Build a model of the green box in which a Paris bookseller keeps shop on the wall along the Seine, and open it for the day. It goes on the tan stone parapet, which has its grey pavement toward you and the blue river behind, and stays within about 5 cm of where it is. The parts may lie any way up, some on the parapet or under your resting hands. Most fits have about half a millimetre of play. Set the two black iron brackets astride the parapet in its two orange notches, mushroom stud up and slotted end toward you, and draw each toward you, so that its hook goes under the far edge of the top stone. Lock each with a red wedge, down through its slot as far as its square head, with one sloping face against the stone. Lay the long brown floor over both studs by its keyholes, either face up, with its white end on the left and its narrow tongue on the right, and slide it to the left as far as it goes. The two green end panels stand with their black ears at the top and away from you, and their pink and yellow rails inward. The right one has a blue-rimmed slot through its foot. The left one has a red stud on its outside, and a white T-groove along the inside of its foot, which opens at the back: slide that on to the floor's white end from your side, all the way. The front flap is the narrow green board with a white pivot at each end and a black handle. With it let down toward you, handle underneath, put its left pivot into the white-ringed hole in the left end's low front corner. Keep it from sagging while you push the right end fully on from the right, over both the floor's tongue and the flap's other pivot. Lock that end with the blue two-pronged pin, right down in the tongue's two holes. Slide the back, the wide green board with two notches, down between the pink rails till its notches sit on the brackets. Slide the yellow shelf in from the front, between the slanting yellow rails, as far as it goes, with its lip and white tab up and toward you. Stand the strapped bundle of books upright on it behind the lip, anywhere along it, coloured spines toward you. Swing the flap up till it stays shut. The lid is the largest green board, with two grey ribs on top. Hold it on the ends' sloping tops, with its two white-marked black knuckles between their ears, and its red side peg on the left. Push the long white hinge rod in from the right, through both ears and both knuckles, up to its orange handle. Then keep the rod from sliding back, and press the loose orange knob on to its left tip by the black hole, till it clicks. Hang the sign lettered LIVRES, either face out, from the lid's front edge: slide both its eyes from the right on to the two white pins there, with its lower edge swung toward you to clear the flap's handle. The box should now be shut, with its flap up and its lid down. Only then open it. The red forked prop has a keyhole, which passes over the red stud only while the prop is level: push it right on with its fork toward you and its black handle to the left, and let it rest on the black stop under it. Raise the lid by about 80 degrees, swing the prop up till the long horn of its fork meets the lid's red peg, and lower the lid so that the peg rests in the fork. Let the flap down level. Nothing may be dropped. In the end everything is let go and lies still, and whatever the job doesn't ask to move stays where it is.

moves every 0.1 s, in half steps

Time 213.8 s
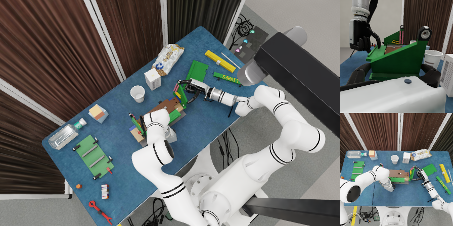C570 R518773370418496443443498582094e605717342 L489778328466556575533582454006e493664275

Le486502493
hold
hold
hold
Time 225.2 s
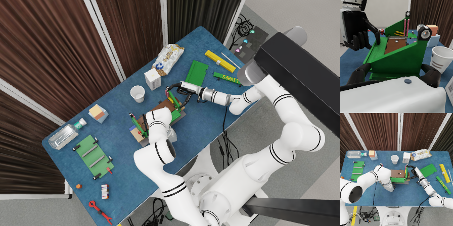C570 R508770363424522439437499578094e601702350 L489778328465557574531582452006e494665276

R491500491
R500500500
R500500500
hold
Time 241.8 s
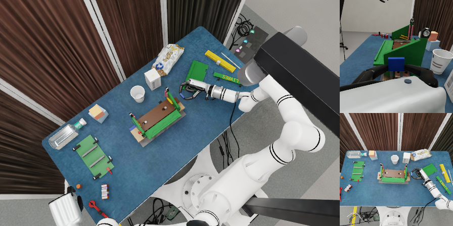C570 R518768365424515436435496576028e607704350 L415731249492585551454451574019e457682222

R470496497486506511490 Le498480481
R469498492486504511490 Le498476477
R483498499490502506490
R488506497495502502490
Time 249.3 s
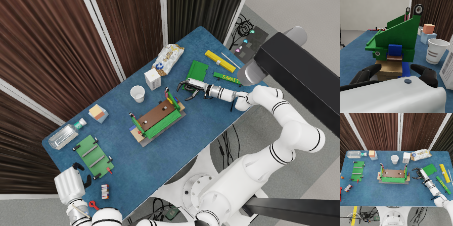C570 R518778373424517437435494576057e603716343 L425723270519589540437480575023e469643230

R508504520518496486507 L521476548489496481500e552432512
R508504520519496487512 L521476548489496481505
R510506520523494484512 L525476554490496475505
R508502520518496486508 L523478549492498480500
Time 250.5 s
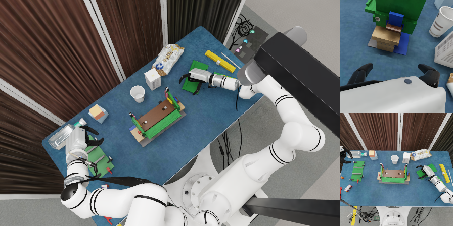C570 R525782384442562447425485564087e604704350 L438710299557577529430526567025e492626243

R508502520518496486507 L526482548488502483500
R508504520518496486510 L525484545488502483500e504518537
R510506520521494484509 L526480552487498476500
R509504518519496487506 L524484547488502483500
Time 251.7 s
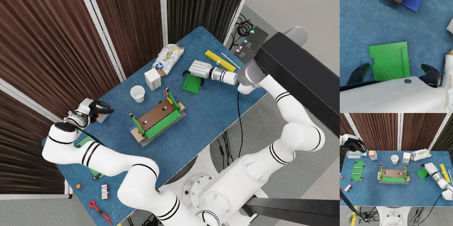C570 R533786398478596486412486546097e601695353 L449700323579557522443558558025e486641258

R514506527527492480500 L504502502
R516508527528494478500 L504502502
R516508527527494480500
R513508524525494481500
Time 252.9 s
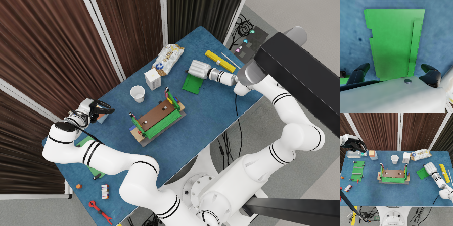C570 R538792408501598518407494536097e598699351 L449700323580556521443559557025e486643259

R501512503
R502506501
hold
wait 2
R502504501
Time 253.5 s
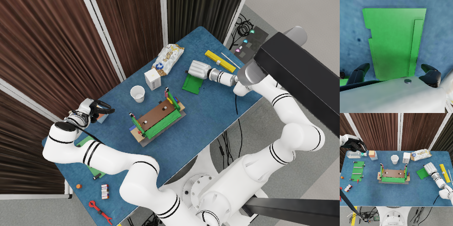C570 R538793408501598518407495536097e598700351 L449700323580556521443559557026e486643260

R501506503
R501512503
R502514505
R503512504
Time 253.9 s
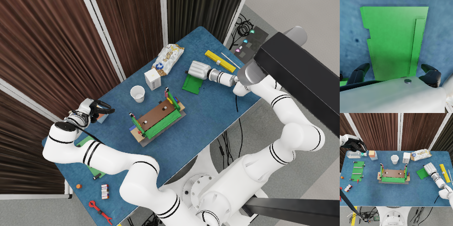C570 R538795409501598518407495536097e597703350 L449700323580556521443559557026e486643260

R501510503
R499510502
R501510503
R501508503
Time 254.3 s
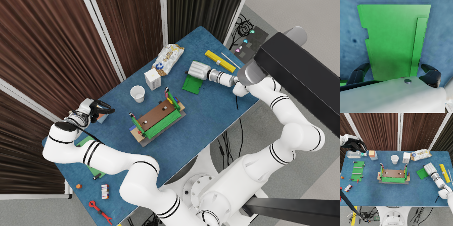C570 R539797410501598518407495536097e597706348 L449700323580556521443559557026e486643260

R502508501
R500508500
R500506500
R500500500
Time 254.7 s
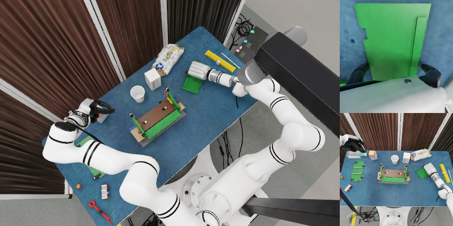C570 R538798410501598518407494536097e597707348 L449700323580556521443559557026e486643260

R500500500
R498500499
R498498499
R498496499
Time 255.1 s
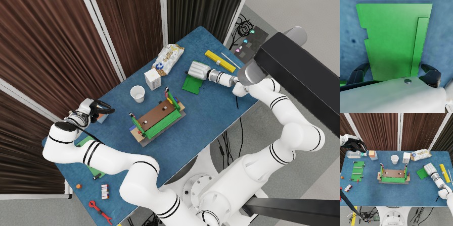C570 R539798410502598518407495536098e597706348 L449700323580556521443559557026e486643260

R498496499
R497496501
R497496501
R497496501501500503495
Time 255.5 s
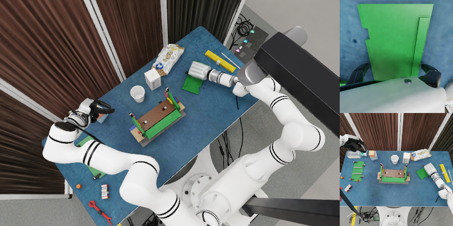C570 R539797410502598518407495536098e597706348 L449700323580556521443559557026e486643260

R498496499501498503495
R500498500502498501492
R503502499500500500494
hold
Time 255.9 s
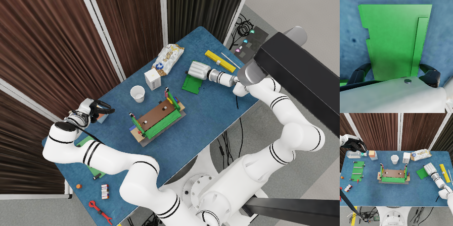C570 R538797410501598519407494535092e597706348 L449700323580556521443559557026e486643260

hold
hold
hold
R500500500500500500460
R500500500500500500460
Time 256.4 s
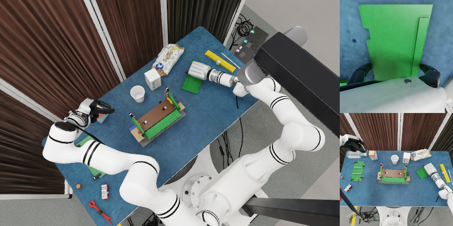C570 R539797410500598519407494535091e598706348 L449700323580556521443559557026e486643260

R500500500500500500460
R500502500500500500460
R500500500500500500460
hold
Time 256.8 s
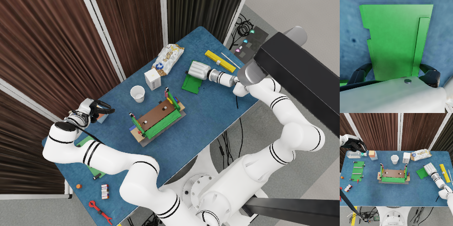C570 R539797410500598519407494535090e598706348 L449700323580556521443559557026e486643260

hold
hold
hold
R500494500 L502500501504502502500
R500488500 L503500504509504504500
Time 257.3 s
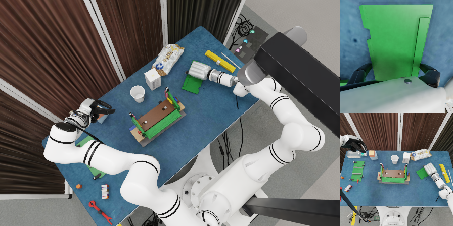C570 R539797409501598518407494535090e598704349 L450700323579557520443557559026e487642259

R497466496 L504498506521506508500
R495444496502498501490 L505496507527510513500
R490432480505494503490 L506496510528506511500
R490434464505490503490 L508494511529506509500
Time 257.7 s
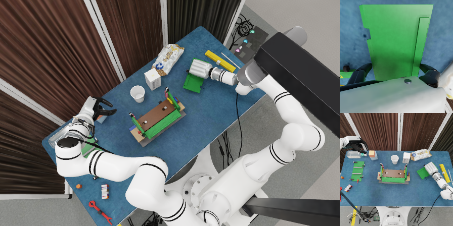C570 R539789408502598521406495533090e599695352 L451700324576560524444543571026e491637258

R490448462503492504490 L507496508523504507500
R490450462507490503490 L505496507521502508500
R488450450508488502490 L507498508522502510500
R489448444510486503490 L508498506524500509500
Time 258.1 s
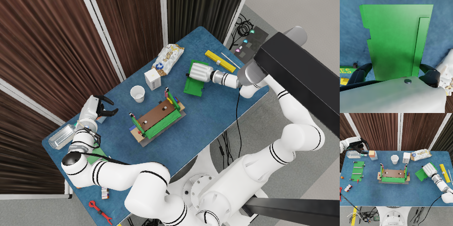C570 R538779398500597525403494525090e600685354 L452700325572562530444527579026e492633254

R491464467505492503490 L506496505516498503500
R493466468505492503490 L506496505514498502500
R491454458512488503490 L506500505520500510500
R487448445511486505490 L509500504523498507500e487490472
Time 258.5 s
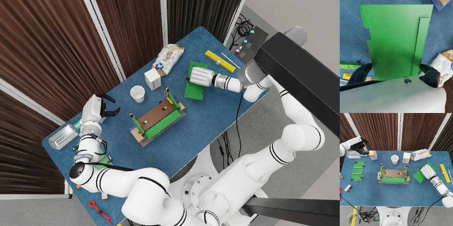C570 R537770388497595532402491515090e601678355 L454700326568562538444510582026e492631251

R490466466505492504490 L504500502514496502500e488494479
R491464469507492503490 L505498504514494502500
R489454459512488503490 L506502505518494509500
R483446448513486506490 L511502505522492506500
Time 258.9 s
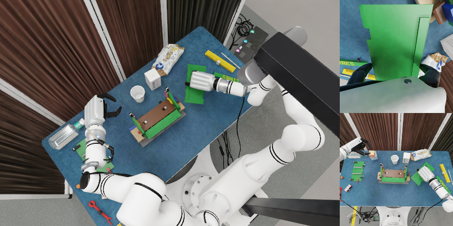C570 R535763380492592538401489507090e602674355 L454700328563561548442497581026e490630248

R489464468507492503490 L508500502514494502500
R487466467506492505490 L510502503513492502500
R481456460513488506490 L509506504516490508500
R476448449514484507490 L513506506520488505500
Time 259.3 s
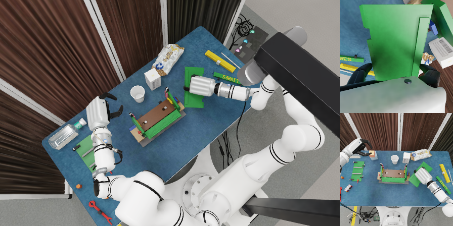C570 R532755371487589544401486498090e601671354 L456699329557558558438484576026e489632249

R485466471508490506490 L510506503511492501500e491508505
R483466472510492507490 L512506503509490500500e496506505
R475458464516490508490 L511502505512484503500
R466450450515486511490 L514504507514480502500
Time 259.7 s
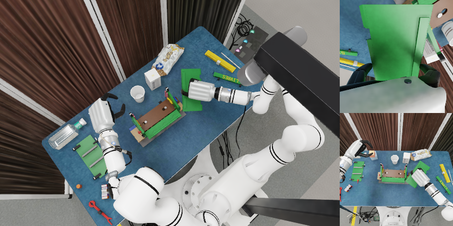C570 R529749365481585550402484490090e600670354 L456699330551554567432477570026e488634251

R477466469507490508490 L513506504508488502500
R475466474509490509490 L515506505505488498500
R465456470517488510490 L514504509505482498500
R456448457518486513490 L522506510505478498500
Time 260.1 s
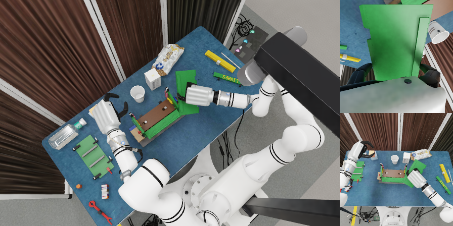C570 R523742358472578555404480480090e598670354 L458699331542550576425472560026e491636257

R471466473509492509490 L517506506503486499500
R468466478509492509490 L515508505498488495500e507494499
R459456478515492511490 L513506506495482491500e465486457
R448446469517488515490 L516504508501490489500
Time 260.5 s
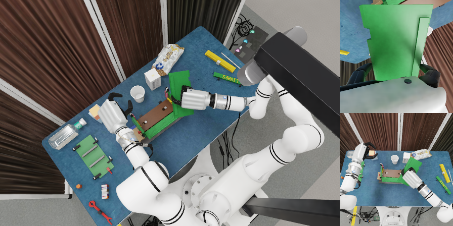C570 R515733352462570561408476470090e594670353 L461700333534549580418474551026e488637254

R469466481510492511490 L509496504507490490500e327592366
R489486495502498505490 L506502501499490497500e303674341
R500496504 L498478499501488494500e325722337
R498496504 L486456498506486496500e366738354
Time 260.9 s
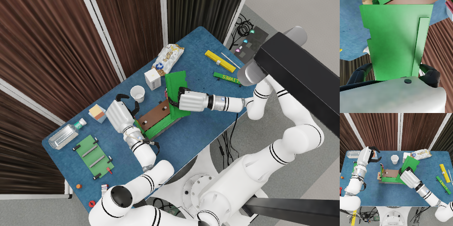C570 R512731350459567561409474467090e592670352 L467707335535553577418478553026e468654242

R477476493507496508490 L473442496504478491500e425854389
R455458483515492514490 L461434494502470486500e508900460
R443448475519490516490 L442434488500462476500e562850519
R465466485511494510490 L410446470500458473500e580770527
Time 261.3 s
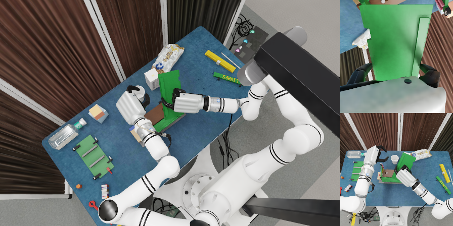C570 R505724347451558565413471460090e588670351 L474700340534554577418477552026e462690239

R466466488508496511490e488502497 L407482462488458465500e603696563
R453460486514494513490 L442510472481470462500e605614590
R449458482513492515490 L495512496483486465500
R460466487512494512490 L521498512483500472500
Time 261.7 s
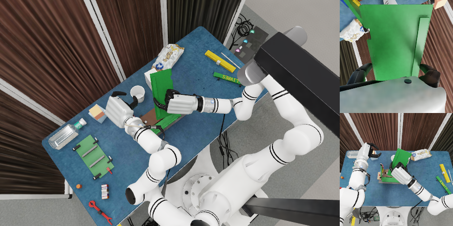C570 R497717344444548567417467455090e585671350 L465701336531558575407500538026e478710253

R467472491511496510490 L518494513476504475500
R481482493505498507490 L520494514479508470500
R493492497 L519494511477512474500
L515490514479514474500
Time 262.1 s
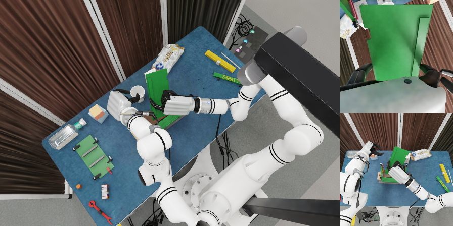C570 R493715343441544568419466452090e583671350 L468701338544563564411522540026e487704267

R499496502 L514488513478520476500
R499496502 L510488511482522478500
R499496502 L511488510484524479500
L510488511485526480500
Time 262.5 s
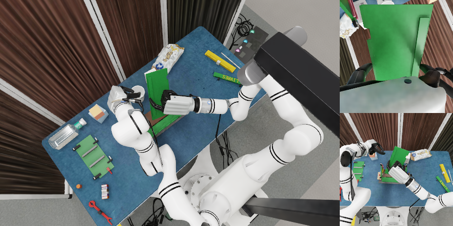C570 R493714343441544568419466452090e583671350 L470702340563564544423543548026e490691274

L507486512487528481500
L509488513491526482500
L514492513492524485500
L519498511495514491500
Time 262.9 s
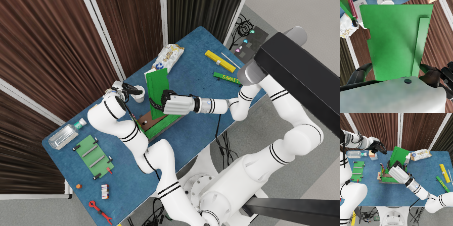C570 R493714343441544568419466452090e583671350 L473702342578557524441558555026e489678275

L515498510501506498500
L514500509e523498513
L514504507502504501500e523498513
L512500508
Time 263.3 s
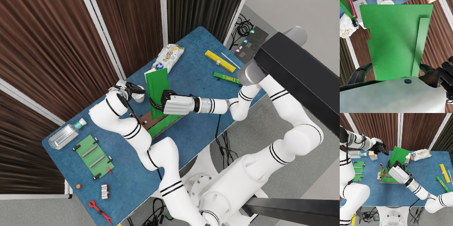C570 R493714343441544568419466452090e583671350 L477703343580556522443559556026e492677276

L508502506
L508502506
L509502504
L505500503
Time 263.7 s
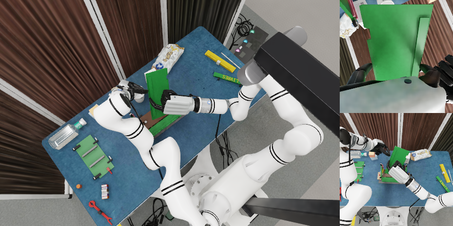C570 R493714343441544568419466452090e583671350 L478705344580556521443559557026e493679277

L501496503
L498494504
L496494503
L497494501
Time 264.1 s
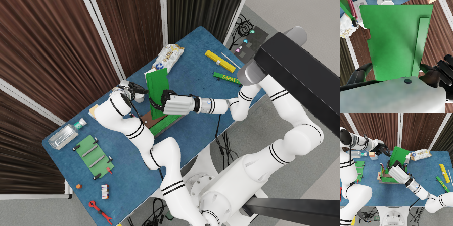C570 R493714343441544568419466452090e583671350 L479705344580556521443559557026e494679277

L496494503
L497496501
hold
hold
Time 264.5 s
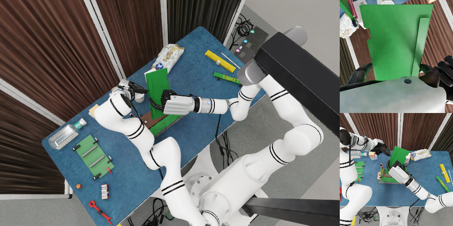C570 R493714343441544568419466452090e583671350 L478704344579557522443558557026e494679277

hold
hold
L504502500
L509506500
L517510501
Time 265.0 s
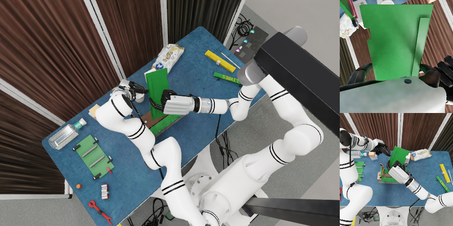C570 R493714343441544568419466452090e583671350 L479704344579557522442558558026e494680277

L520512501
L516512499
L513512500
L513510502
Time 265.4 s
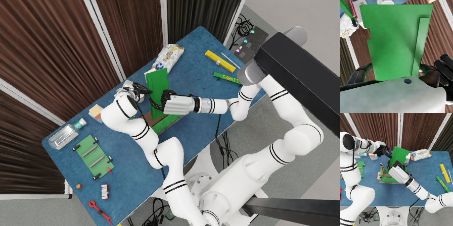C570 R493714343441544568419466452090e583671350 L482706344579557522442558558026e496682278

L512510503
L510508503
L508508502
L506506501
